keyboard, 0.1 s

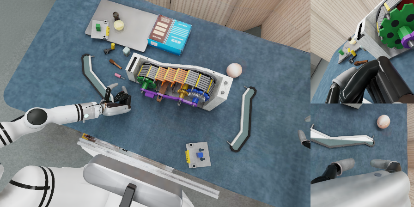R 450 533 66, -23 81 54, 30 -47 83, 29, tips 3 97 123, -8 124 146, -14 81 85, -30 80 74, -46 82 66. L -139 677 244, 2 27 96, 69 69 -20, 22, tips 7 98 120, 27 118 143, 22 86 74, 40 82 70, 57 84 62. Camera 751, 1 97 25, 100 -1 0

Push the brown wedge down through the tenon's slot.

R> z4 L> a7 w7 k2 q2 l2 z7
